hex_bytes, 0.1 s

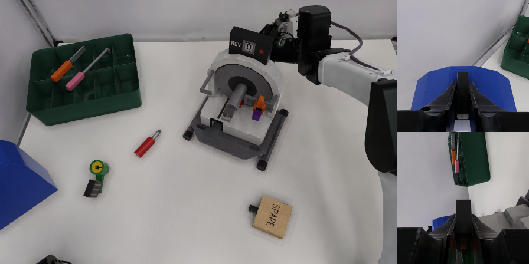R 59 545 530, -87 26 42, 23 97 -11, 16. L -455 433 202, -63 13 76, 77 0 64, 12. Camera 703, -5 86 50, 100 5 0

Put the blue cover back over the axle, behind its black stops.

800800800800800800F638BB87D81679C7F4801FFF
